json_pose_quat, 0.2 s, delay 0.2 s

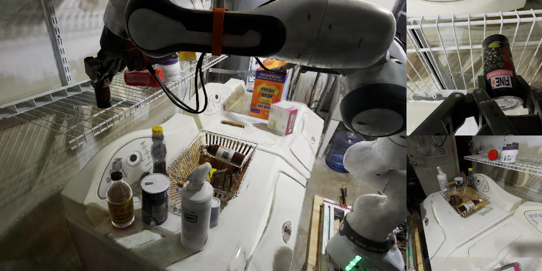R 764 200 412, 59 0 -81, 4 100 2, 40. Camera 270 648 634, 34 -78 -52, -91 -42 5
{"arm": {"position": [0.764, 0.200, 0.412], "rotation": [0.309, 0.022, 0.951, 0.006], "gripper": 0.040}}

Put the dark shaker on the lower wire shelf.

{"arm": {"position": [0.791, 0.210, 0.390], "rotation": [0.300, 0.002, 0.954, -0.001], "gripper": 0.000}}
